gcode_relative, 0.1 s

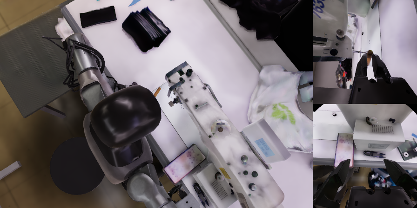R 76 -264 93, 67 6 -74, 8 -100 0, 81. L 147 99 63, 69 -62 -38, -47 2 -88, 11. Camera 55 -92 1051, 10 16 -98, 85 -53 0

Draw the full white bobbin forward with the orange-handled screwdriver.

T1 G91 G1 X0.0 Y0.0 Z0.0 A0.0 B0.0 C0.0 S81.8
T2 G91 G1 X0.2 Y-0.7 Z0.0 A-0.3 B0.2 C0.3 S0.0
